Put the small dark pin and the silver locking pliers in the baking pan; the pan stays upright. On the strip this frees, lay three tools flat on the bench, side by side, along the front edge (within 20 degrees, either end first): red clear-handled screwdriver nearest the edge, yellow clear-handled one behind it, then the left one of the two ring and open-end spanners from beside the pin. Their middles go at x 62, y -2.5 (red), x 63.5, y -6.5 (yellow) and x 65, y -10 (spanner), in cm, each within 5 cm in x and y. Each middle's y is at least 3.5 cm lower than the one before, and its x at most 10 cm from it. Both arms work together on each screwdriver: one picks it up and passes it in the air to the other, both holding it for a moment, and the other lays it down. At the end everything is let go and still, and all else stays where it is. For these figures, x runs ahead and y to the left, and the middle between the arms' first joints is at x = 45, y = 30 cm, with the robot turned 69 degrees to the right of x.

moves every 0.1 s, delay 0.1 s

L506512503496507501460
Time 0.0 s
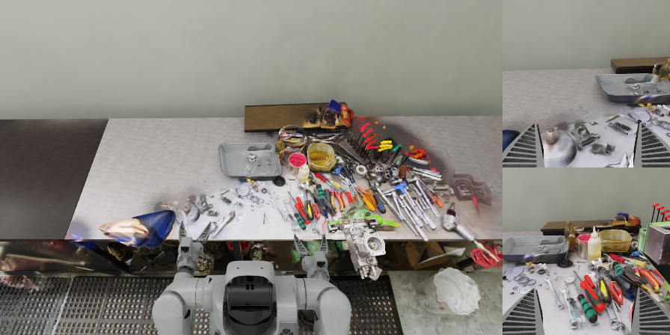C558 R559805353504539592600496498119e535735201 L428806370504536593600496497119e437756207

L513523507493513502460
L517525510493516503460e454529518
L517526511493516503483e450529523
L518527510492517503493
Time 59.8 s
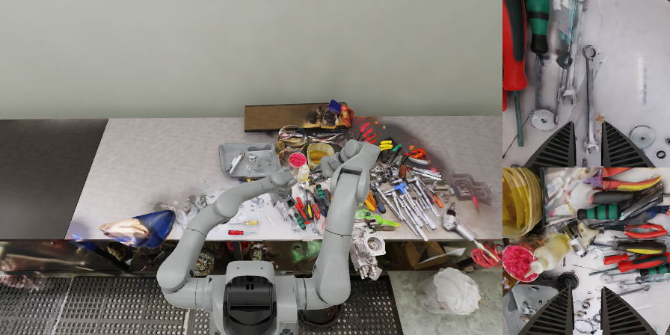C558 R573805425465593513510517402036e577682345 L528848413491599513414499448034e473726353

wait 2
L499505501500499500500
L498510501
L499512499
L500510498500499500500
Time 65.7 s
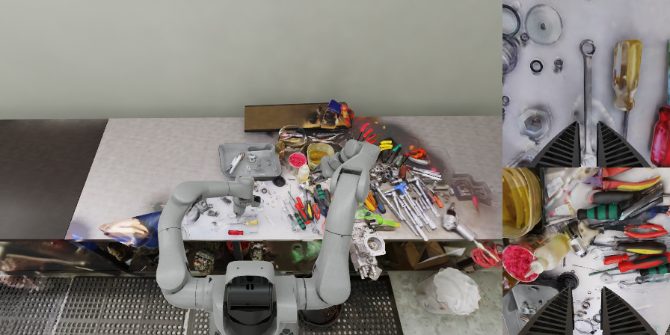C558 R573805425465593513510517402036e577682345 L473855398483598496505497400021e435720363

L505499508502501499514
L505499508502501499510
L505499508503501499509
L505499509503502499506
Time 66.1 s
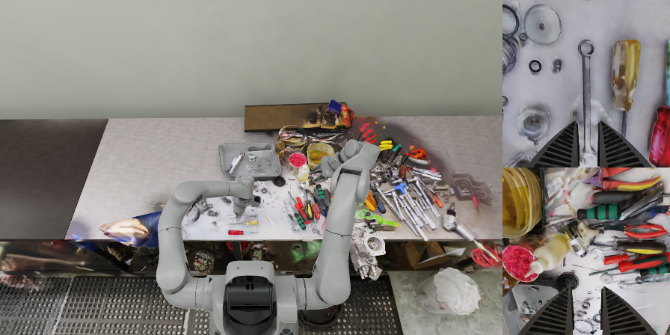C558 R573805425465593513510517402036e577682345 L474855398483598496505497400025e435720363

L504499509503501499506
L505499510502501499506
L505499510502501499505
L505499510503501499505
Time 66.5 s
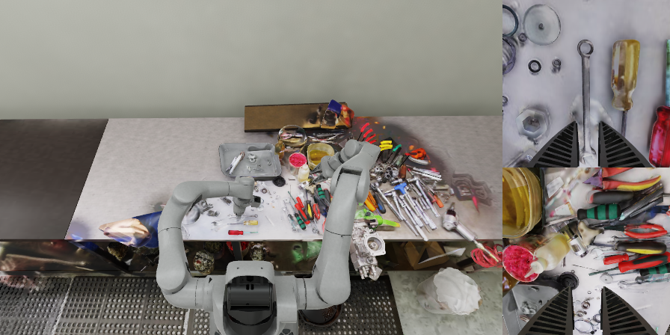C558 R573805425465593513510517402036e577682345 L474855398483598496505497400026e435720363

L504499510503501499505
L504499510503501499505
L505499510502501499505
L505499510502501499505
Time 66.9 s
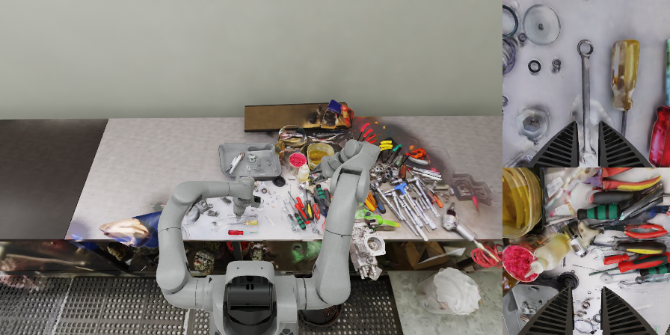C558 R573805425465593513510517402036e577682345 L474855398483598496505497400026e435720363

L505499510503501499505
L504499510503502498505
L504499510503501498505
L505499510502501499505
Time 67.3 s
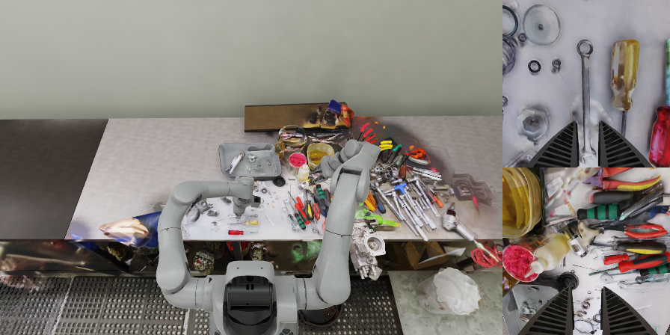C558 R573805425465593513510517402036e577682345 L474855398484599496505497400026e435720363

L505477510503501499505
L500500500500500500505
L500500500500500500500
L501499497
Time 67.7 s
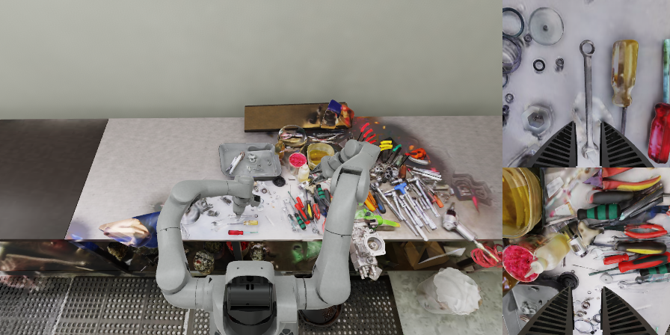C558 R573805425465593513510517402036e577682345 L473854397483599496504497400030e434718363

L504494503
L503496505
L503497505
L503497505
L503474504
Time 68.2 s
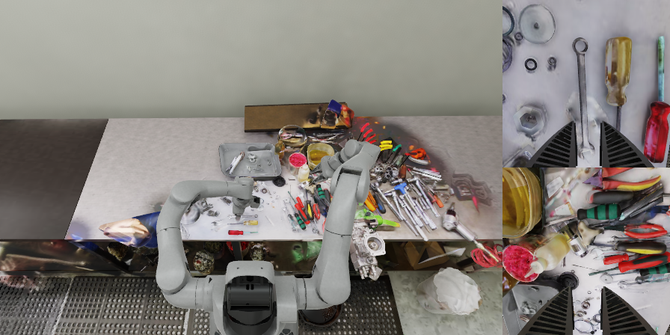C558 R573805425465593513510517402036e577682345 L473854397483599496504496400030e434717363

L502453504
L501443505
L500442505
L500464505
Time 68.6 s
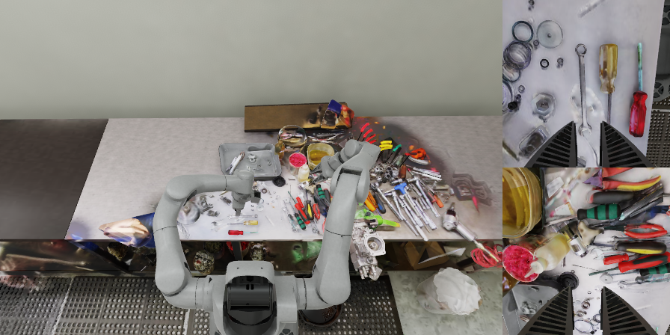C558 R573805425465593513510517402036e577682345 L474837396484599495504496400030e432708362

L500486505e501487497
L500498501e502495499
L502499503
L502499502
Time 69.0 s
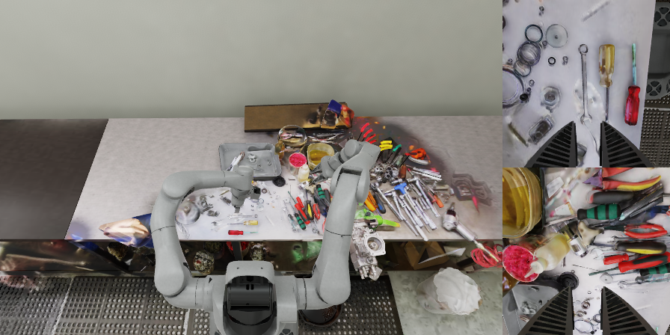C558 R573805425465593513510517402036e577682345 L473830397483599496504497400030e431702361

L501500502
hold
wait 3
L501515501501499500500
L502530502
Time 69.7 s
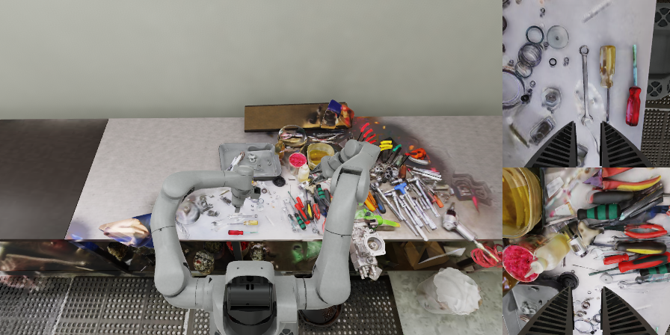C558 R573805425465593513510517402036e577682345 L474831398484599497504498400030e432703361

L502535499500498500500
L502531498
L502526498500499499500
L502521499e506507501
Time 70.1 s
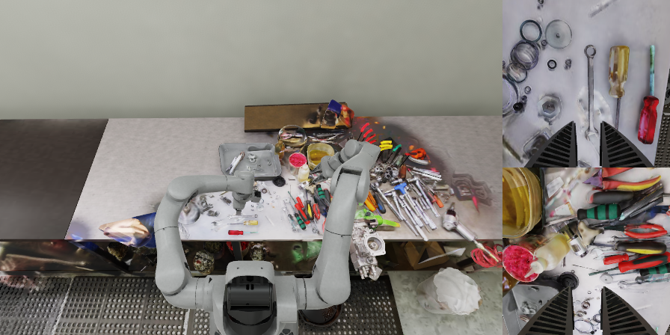C558 R573805425465593513510517402036e577682345 L474843399484599498506499400030e433711363

L501517499500499499500e508502501
L502508501
L501507500
L500509498
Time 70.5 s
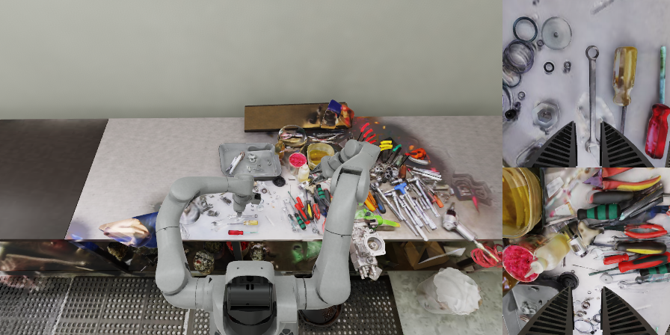C558 R573805425465593513510517402036e577682345 L475849399485599499507500400030e435713363

L500509497
L500508498e509497500
L500507499e510495499
L503503503
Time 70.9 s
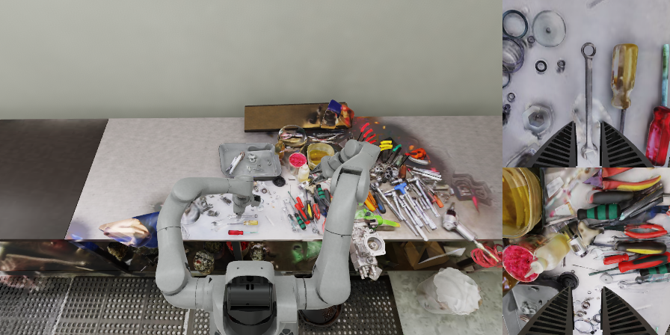C558 R573805425465593513510517402036e577682345 L474852398485599498507499400030e437714363

L501504500
L500506498
L500505498
L500503498e504497500
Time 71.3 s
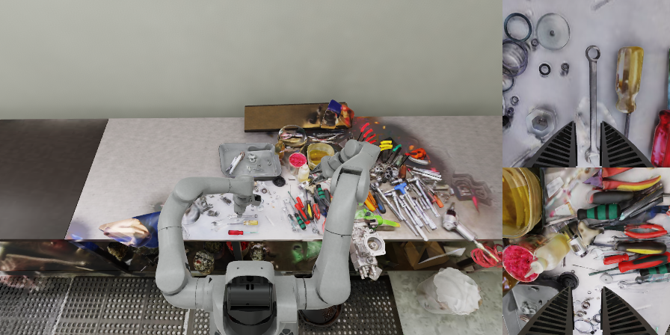C558 R573805425465593513510517402036e577682345 L475853399485599499507500400030e438713363

L499501498e504497500
hold
hold
hold
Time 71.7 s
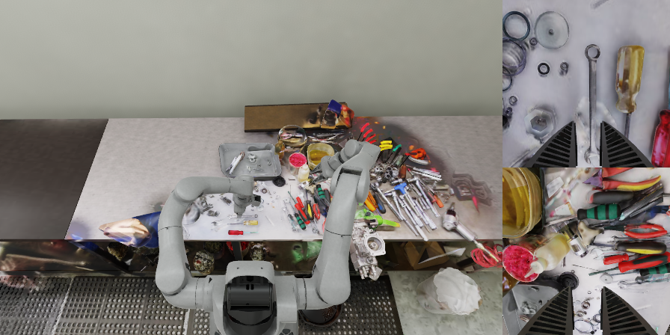C558 R573805425465593513510517402036e577682345 L475854399485599498507499400030e439713363

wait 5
L500501500501500500469
L500502500501500500469
L499502499500499501489
Le504499500
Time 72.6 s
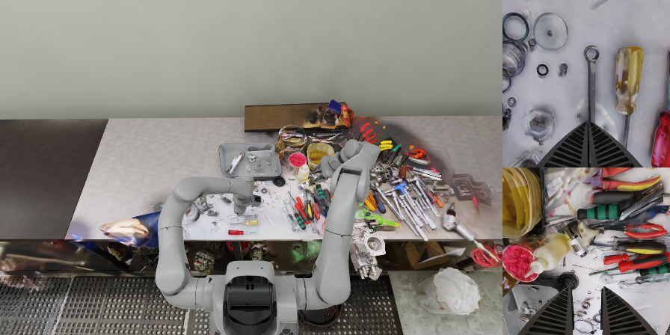C558 R573805425465593513510517402036e577682345 L475854399485599499507500400000e439713363

hold
hold
hold
hold
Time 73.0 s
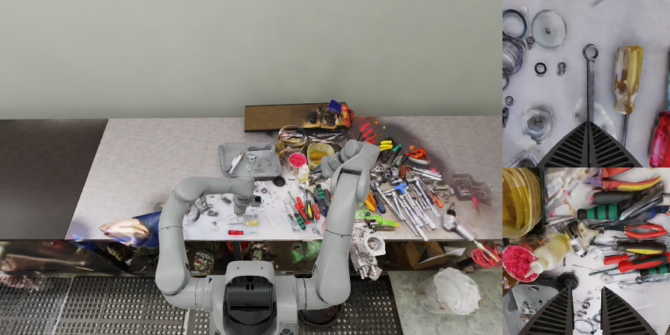C558 R573805425465593513510517402036e577682345 L475854399484599499508500400000e438713363

L501498501500500496532
L501497501500500492532
L500496500500499490521
L500496500500499490500
L500499500500499494500
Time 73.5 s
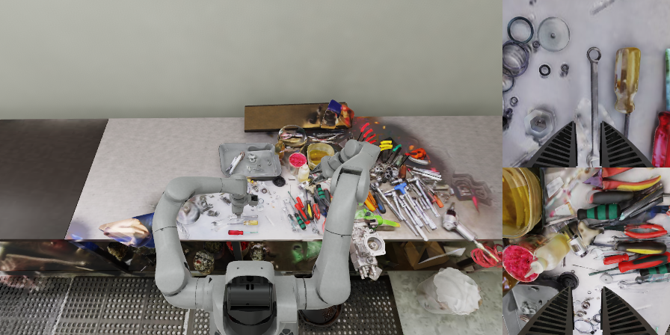C558 R573805425465593513510517402036e577682345 L475854399495600499507499400030e431712363

L499503500
L500504499
L501503498
hold
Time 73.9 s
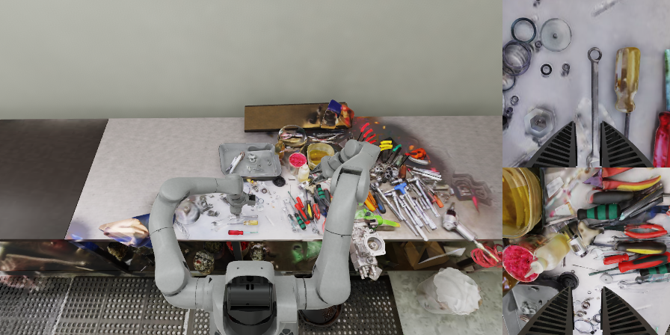C558 R573805425465593513510517402036e577682345 L475854399498600499508499400030e426712362

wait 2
L500500498
L499500496
L499500493
L498500493499499500500
